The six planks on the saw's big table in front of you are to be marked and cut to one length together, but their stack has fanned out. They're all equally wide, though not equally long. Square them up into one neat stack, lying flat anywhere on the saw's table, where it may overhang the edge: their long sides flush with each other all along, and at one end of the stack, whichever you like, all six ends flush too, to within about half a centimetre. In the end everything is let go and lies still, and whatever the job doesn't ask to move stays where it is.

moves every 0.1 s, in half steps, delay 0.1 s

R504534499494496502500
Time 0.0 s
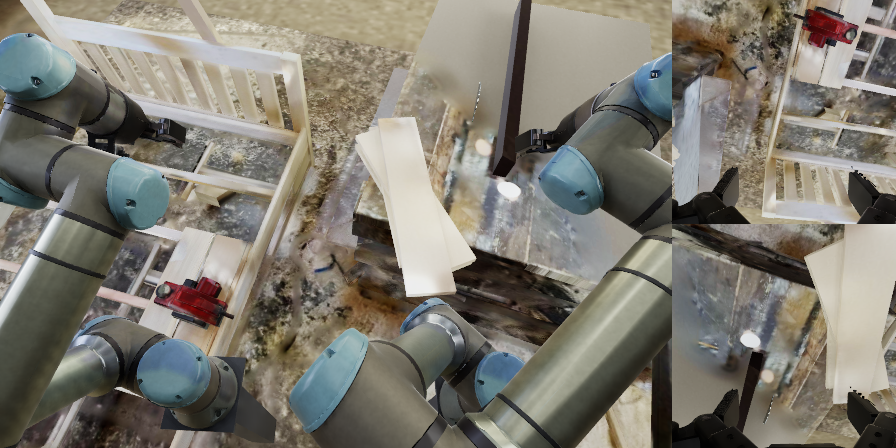C559 R601645373505587549400504503087 L419647381503588548400500506087

R508620491476482505500
R506730471455464511500
R486804437442448517500
R483708449462464513500
R464692431463462515500
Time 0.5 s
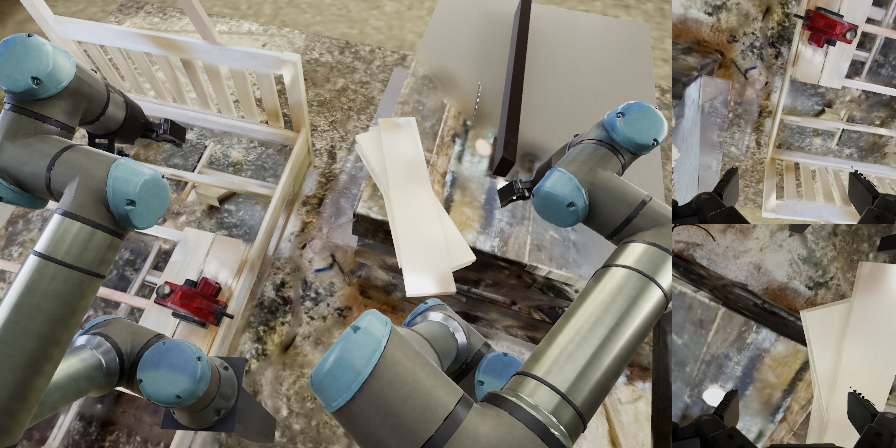C559 R599691364488597520403493478087 L419647381503588548400500506087

R455670421466464518500
R448678413464462519500
R473578456486482510500
R493518490496494501500
hold
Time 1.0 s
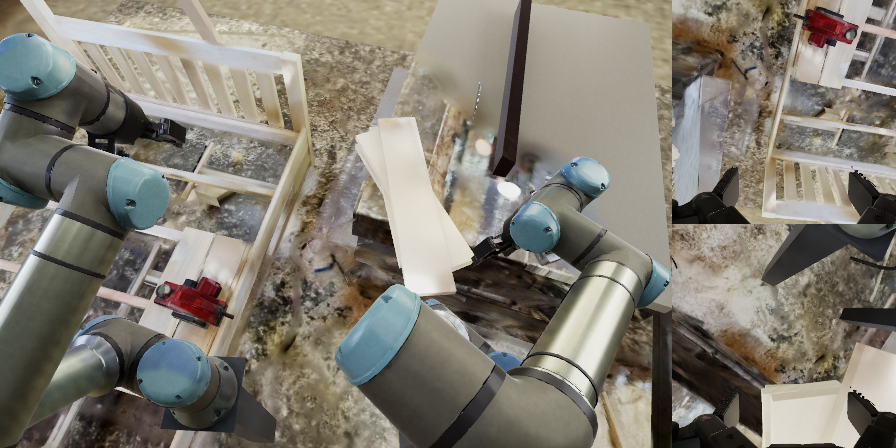C559 R592715353477597501410479463087 L419647381503588548400500506087

hold
hold
hold
L517508510498506501500
L567532531492522502500
L641568555484544502500
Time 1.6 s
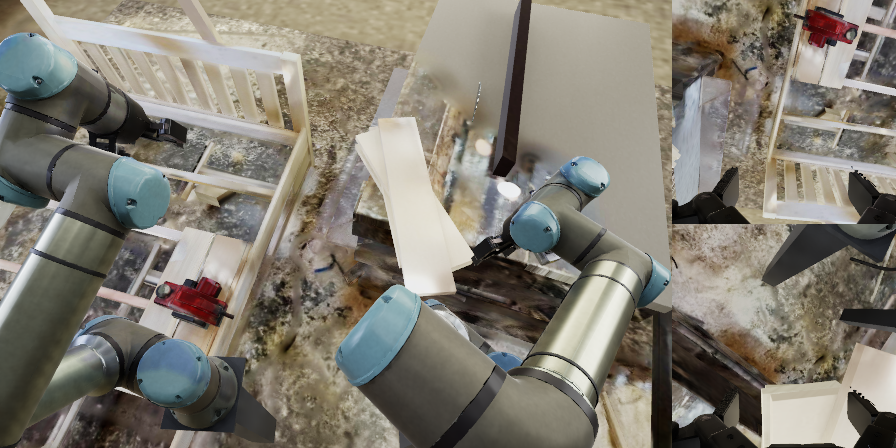C559 R592715353477597500410479463087 L422648382504589546401499510087

L716608563474564505500
L771642547469580507500
L690600523478556504500
L704616493478560504500
L730638461474568505500
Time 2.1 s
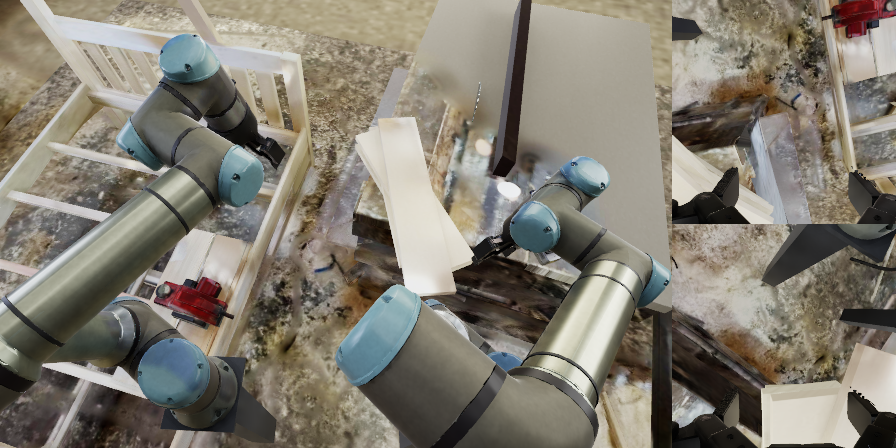C559 R592715353477597500410479463087 L466671391518595525415502553087

L705626462479560506500
L685626432479558506500
L679634407479560506500
L660622412481554507500
L619600414485542504500
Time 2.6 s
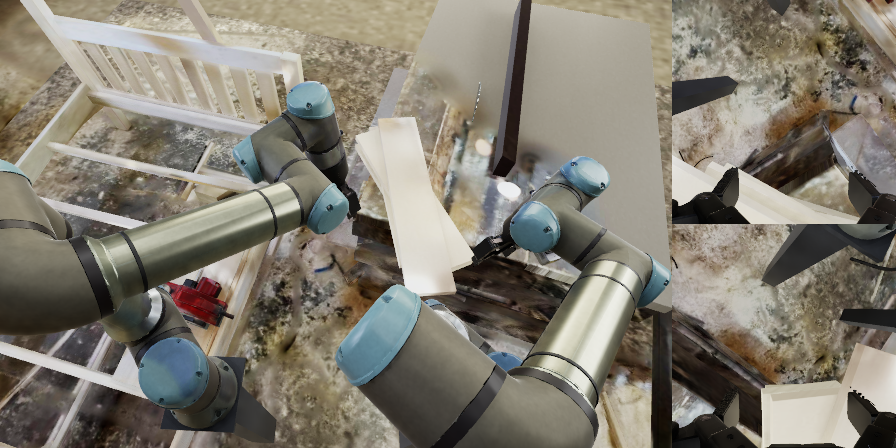C559 R592715353477597500410479463087 L515705375517598496454512588087

L593586417487536504500
L592588415485538504500
L538538460495516504500
L510508491
hold
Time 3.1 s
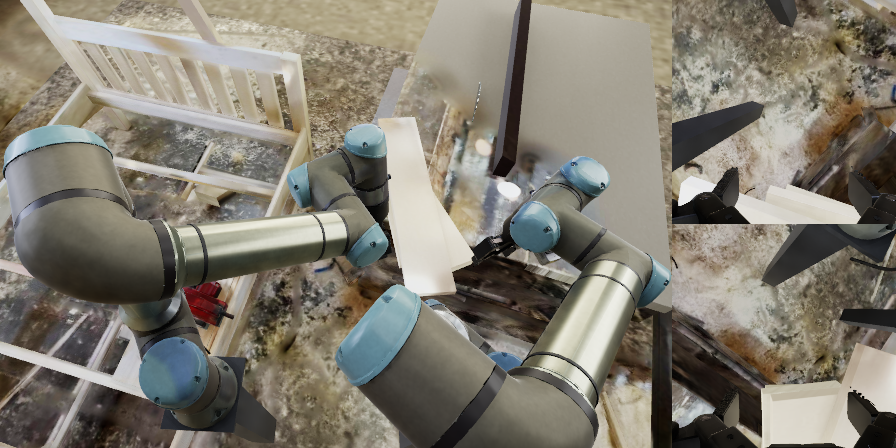C559 R592715353477597500410479463087 L528717363513598486469517594087

hold
hold
R498512501500500500460
R498524499500500500460
R496534499500500500460
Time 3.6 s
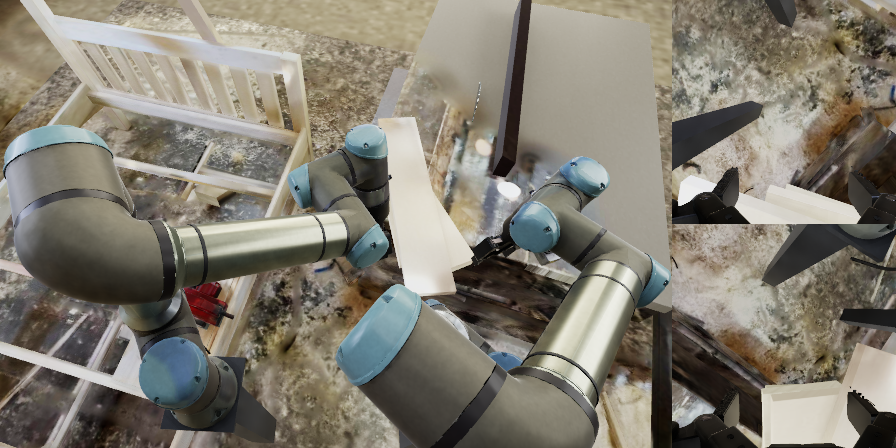C559 R592717353477597500410479463071 L528717363513598487469517594087

R494534500500500500460
R494534500500500500460
R493534498500500500460
R495530497500500500464
R494530500501500502480
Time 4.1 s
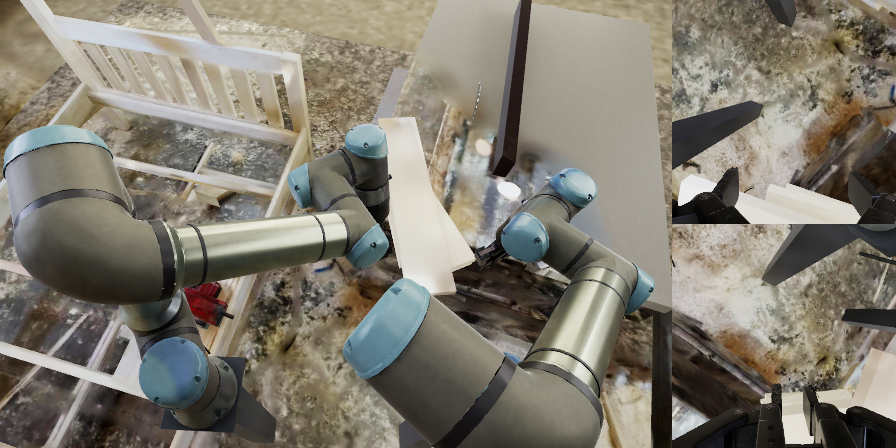C559 R591724352478597500410479463007 L528717363513598487469517594087

R494532500501500502492
R492534500
R494534500
R492532500
R494530500
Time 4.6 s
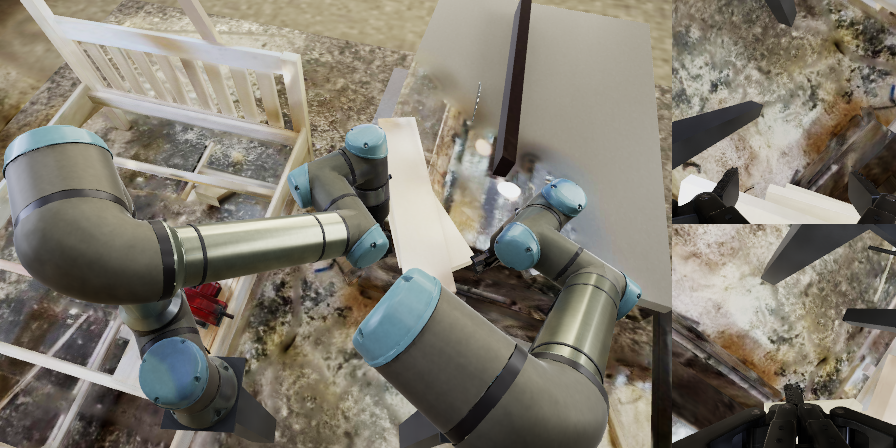C559 R590731352477597500410479463000 L528717363513598487469517594087

R492530500
R490532503
R488534503
R488532503
R490532503
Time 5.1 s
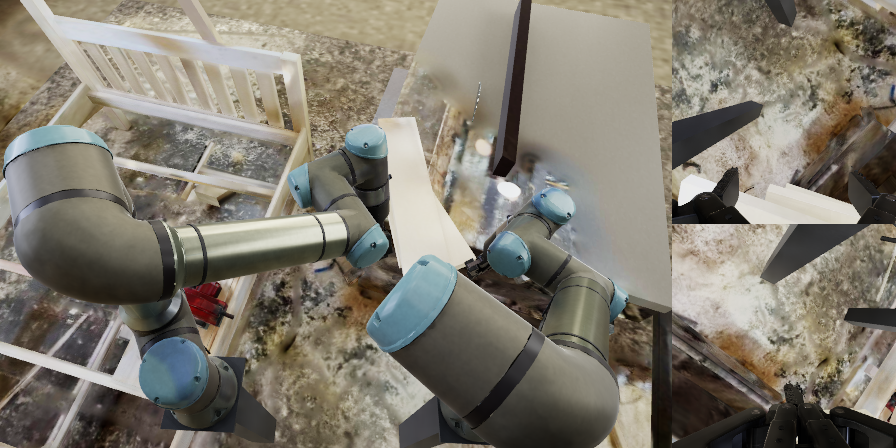C559 R588738352477597500410479463000 L528717363513598487469517594087

R492522502
R489510512
R485498521
R486496523
R490492522
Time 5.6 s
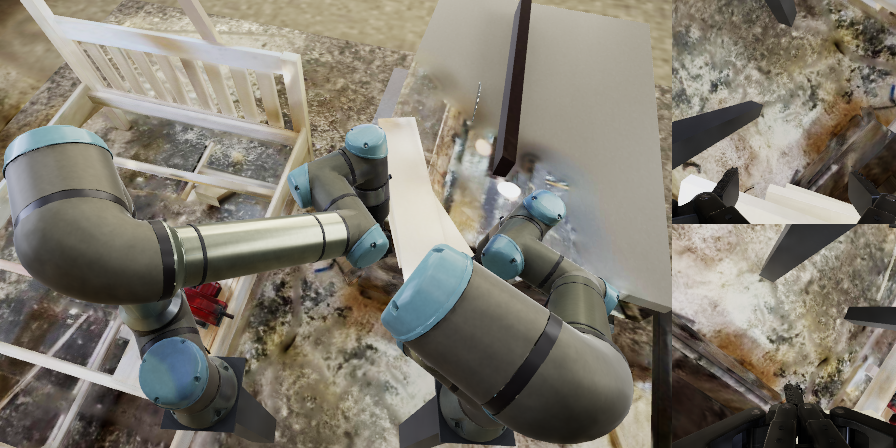C559 R586741355477597500410479463000 L528717363513598487469517594087

R490488524
R488488531
R486492531
R485496534
R487498529
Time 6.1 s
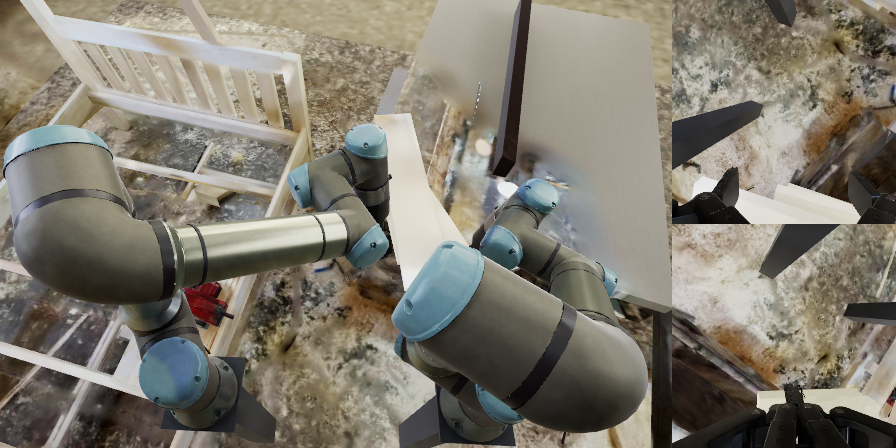C559 R583739361477597500410479463000 L528717363513598487469517594087

R495492512
R503484495
R504472493 L500506500500500500460
R501468498 L502512499500500500460
R500466500 L501518498500500500460
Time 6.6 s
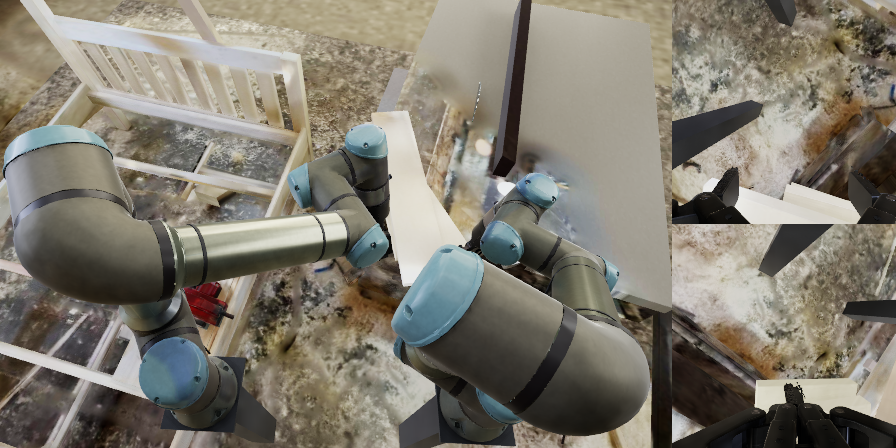C559 R583735361477597500410478463000 L528717363514598487469517594072

R498466501 L499520498498500501460
R498476501 L499516498498500501460
R496486514 L499514498498500501460
R490496524 L499514498500500500467
R487496533 L499518498500500500483
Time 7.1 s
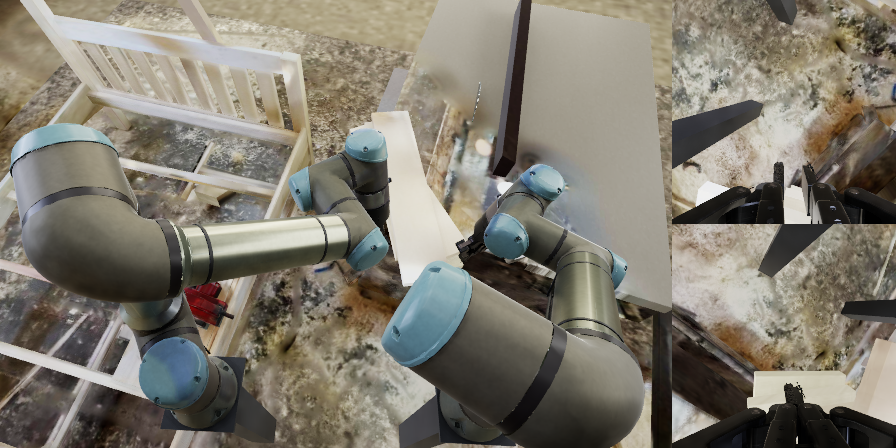C559 R582730363477597500410479463000 L528720363514598486469517594009

R486496531 L499518498500500500492
R486494531 L499518498
R490496524 L499516496
R493496519 L499516496
R505496503 L499516498
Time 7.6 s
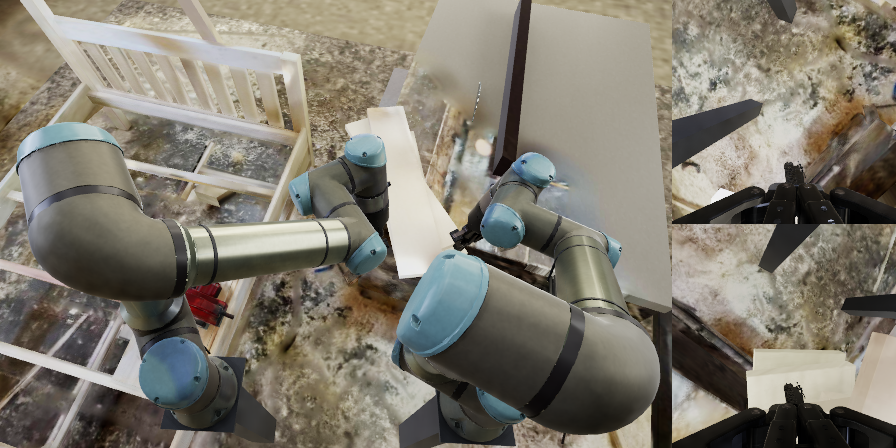C559 R580730368477597500410479463000 L529723362514598487470517594000

R512492492 L499518498
R518494489501492498500 L499518498
R512498492503484497500 L499518498
R512502497503478495500 L499516498
R512500499503476497500 L499516498
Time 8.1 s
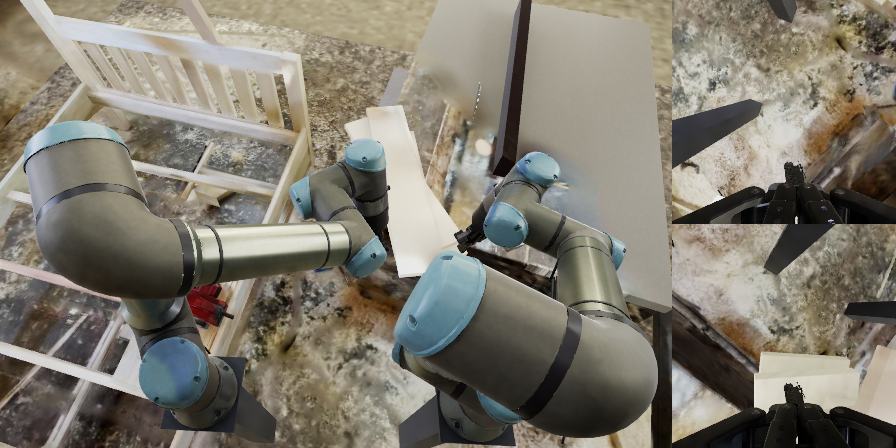C559 R583729367478598499413481455000 L529726362514598487470517594000

R512502499501476496500 L499516498
R513500501501476498500 L499516498
R511502501501476498500 L499516498
R511500501503476497500 L499516496
R511502501503476497500 L499518498
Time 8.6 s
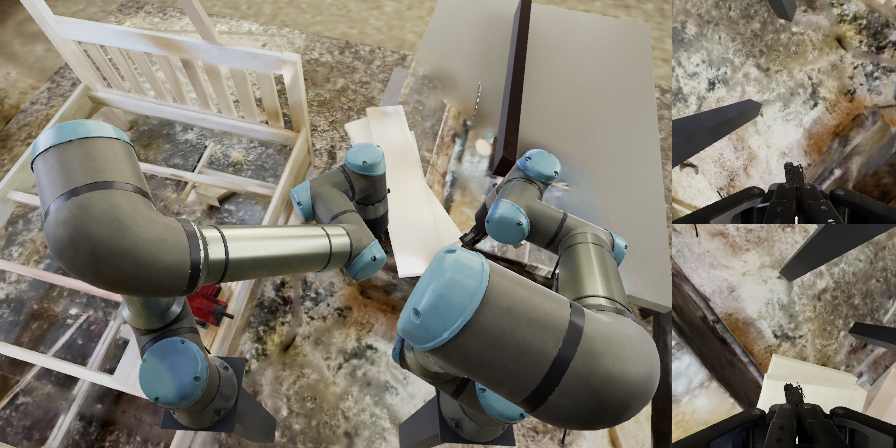C559 R586729367481598497422483439000 L529729362514598487470517594000

R511502503503476497500 L498518499
R512504505503476497500 L498516499
R514504504503478497500 L498516499
R512502505503478497500 L499516498
R510502505503476497500 L499516498
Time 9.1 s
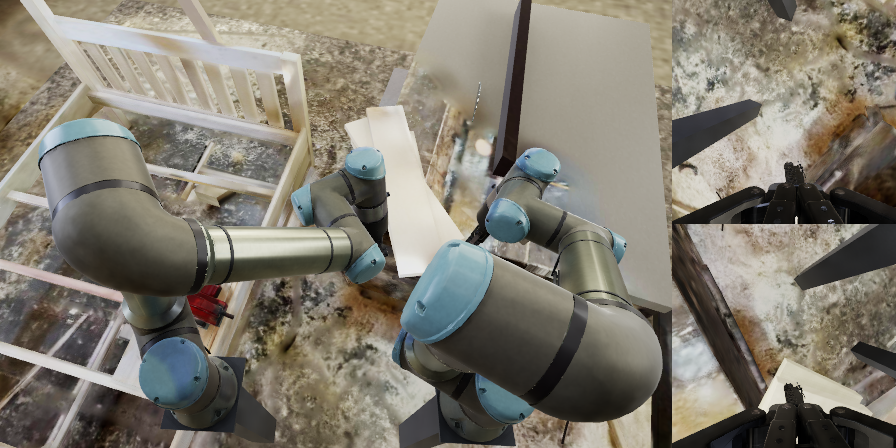C559 R588730368484599496434486426000 L529731362514598487470517594000

R510502507503476497500 L499516498
R510504507503476497500 L499516498
R510504507503476497500 L499516498
R509506508505476496500 L499516496
R509504508506476498500 L499516496
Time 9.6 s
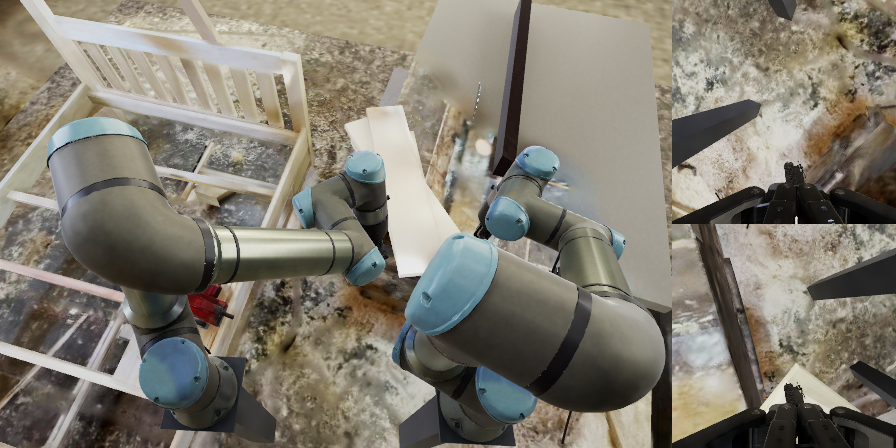C559 R590731369487599496449490415000 L529734362514598487470517594000

R509506508504476499500 L499516498
R509506508504476499500 L498516499
R507506510503476497500 L498516499
R505506511504476499500 L498516499
R505508509504476499500 L499516498
